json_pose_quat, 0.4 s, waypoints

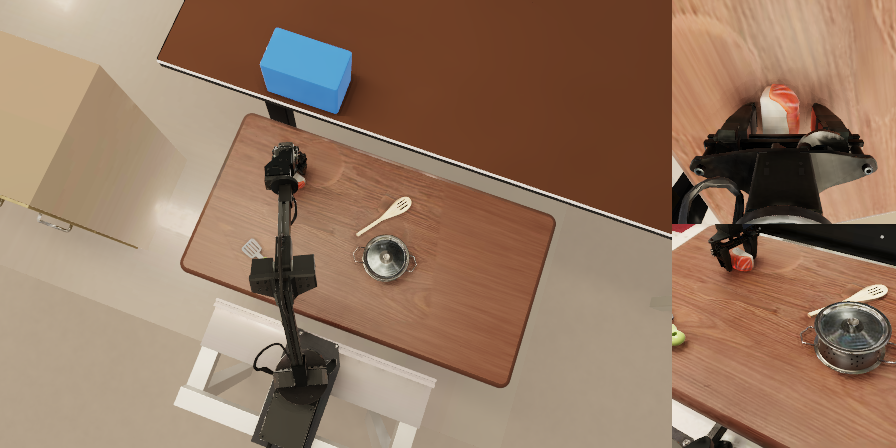R 384 164 20, 0 0 -100, -94 33 0, 46. Camera 115 -35 1076, 19 7 -98, 32 -95 0
{"arm": {"position": [0.384, 0.164, 0.020], "rotation": [0.003, -0.577, 0.817, 0.000], "gripper": 0.046}}

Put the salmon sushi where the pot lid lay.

{"arm": {"position": [0.382, 0.162, 0.055], "rotation": [0.004, -0.578, 0.816, -0.005]}}
